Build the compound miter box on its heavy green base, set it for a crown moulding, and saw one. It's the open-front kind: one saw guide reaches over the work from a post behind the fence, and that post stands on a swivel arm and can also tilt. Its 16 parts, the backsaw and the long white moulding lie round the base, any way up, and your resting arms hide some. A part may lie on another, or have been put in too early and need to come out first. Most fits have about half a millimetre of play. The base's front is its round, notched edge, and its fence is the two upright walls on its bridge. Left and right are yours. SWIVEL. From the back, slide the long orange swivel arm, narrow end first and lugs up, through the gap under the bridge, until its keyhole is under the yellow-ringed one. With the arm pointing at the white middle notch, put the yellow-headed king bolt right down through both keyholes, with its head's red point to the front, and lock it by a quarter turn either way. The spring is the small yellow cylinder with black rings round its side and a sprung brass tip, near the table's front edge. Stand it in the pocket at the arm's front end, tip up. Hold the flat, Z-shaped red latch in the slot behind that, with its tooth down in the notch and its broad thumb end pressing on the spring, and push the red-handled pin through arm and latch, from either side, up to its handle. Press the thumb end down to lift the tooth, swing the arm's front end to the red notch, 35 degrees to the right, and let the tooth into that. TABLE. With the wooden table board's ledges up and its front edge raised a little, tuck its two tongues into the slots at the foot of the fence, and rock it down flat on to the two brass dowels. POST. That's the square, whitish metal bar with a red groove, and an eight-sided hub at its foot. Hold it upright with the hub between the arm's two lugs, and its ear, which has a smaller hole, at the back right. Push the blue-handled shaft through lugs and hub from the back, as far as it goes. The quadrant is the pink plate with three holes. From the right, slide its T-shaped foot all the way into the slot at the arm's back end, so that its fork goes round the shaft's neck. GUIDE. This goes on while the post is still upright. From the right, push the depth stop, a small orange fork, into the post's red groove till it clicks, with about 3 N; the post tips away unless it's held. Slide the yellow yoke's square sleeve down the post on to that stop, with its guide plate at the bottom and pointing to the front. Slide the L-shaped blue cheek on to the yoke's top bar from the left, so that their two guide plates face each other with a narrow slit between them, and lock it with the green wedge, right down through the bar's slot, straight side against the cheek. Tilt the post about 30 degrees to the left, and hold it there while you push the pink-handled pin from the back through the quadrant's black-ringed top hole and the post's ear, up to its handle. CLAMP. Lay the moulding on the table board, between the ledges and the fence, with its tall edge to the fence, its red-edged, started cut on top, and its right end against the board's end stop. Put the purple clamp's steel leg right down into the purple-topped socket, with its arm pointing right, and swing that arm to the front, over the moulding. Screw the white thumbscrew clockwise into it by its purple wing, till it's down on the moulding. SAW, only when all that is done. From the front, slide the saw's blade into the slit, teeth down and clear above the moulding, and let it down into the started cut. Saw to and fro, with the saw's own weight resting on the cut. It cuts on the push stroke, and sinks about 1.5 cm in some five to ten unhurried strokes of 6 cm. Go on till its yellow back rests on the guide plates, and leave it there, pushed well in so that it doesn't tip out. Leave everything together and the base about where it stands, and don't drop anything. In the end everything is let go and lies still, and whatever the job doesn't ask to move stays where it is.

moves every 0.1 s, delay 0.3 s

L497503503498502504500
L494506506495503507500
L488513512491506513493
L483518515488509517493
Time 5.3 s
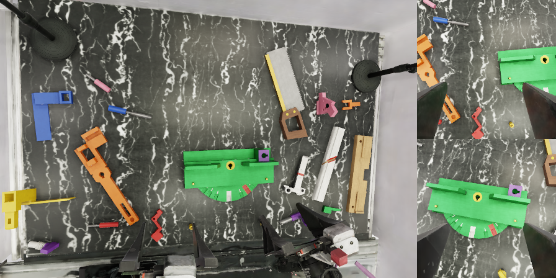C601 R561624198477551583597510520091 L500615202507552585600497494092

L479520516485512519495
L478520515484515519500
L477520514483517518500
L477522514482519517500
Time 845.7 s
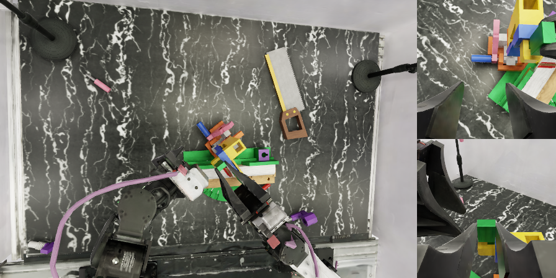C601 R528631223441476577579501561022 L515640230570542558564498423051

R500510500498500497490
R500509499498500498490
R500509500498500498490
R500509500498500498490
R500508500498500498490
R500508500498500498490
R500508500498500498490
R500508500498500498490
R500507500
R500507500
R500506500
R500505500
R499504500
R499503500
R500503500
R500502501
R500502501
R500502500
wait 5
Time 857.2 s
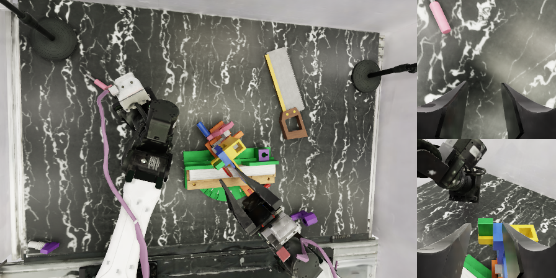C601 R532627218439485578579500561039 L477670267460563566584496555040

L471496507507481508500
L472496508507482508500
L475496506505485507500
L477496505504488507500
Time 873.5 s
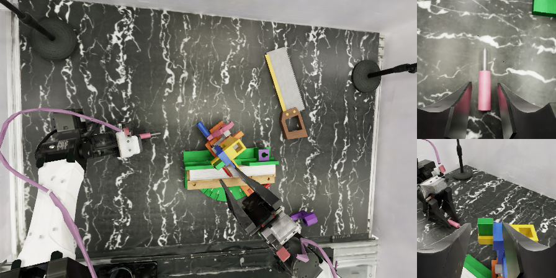C601 R532627218439485578579500561039 L487679238589543515518497402031

L482479496
L481475495
L489480494
L496486494
L501490495
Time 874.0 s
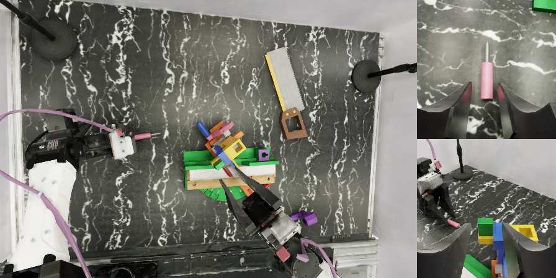C601 R532627218439485578579500561039 L481676239589543516519498402031

L502491497
L502492499
L502492499
L501493500
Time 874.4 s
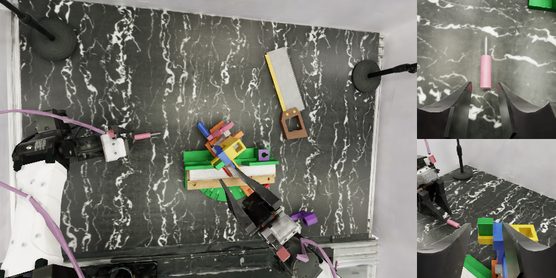C601 R532627218439485578579500561039 L480674238589542515518497402031

L501494500
L501494501
L500496500
L500496500
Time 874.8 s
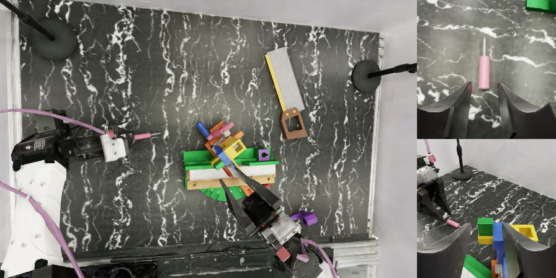C601 R532627218439485578579500561039 L480673237589542515518496402031

L499496500
L500498500
hold
hold
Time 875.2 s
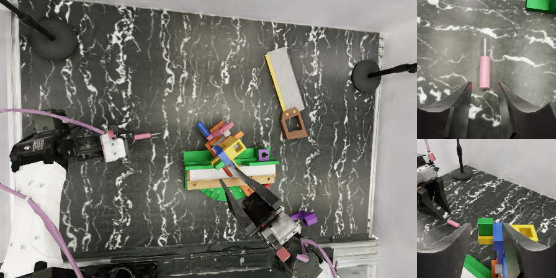C601 R532627218439485578579500561039 L480672237589543515518497402031

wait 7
L498497498495498501500
L496493496491497501500
L495492493484494502509
L495490491479492503509
L497492489474490504506
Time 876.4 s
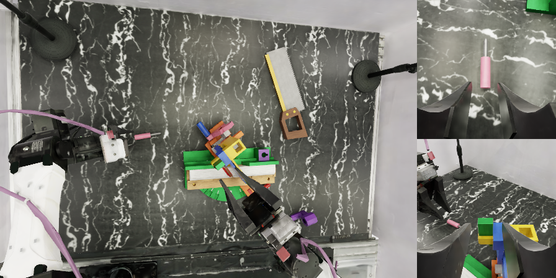C601 R532627218439485578579500561039 L480672237589544515519495402031

L498493487472488505500
L498493487471487506500
L499493487472486506500
L501492488472486506500
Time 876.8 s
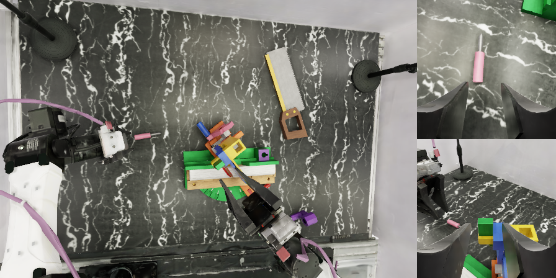C601 R532627218439485578579500561039 L478670235586550513527478406039

L501491489473485506500
L501491490474485507500
L501491490474484507500
L502491491475484508500
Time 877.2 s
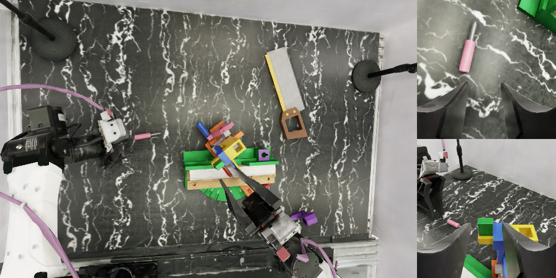C601 R532627218439485578579500561039 L477670232581557509540457419039

L502490492475483508500
L502490493476482509500
L502490493477481509500
L502491494478481509500
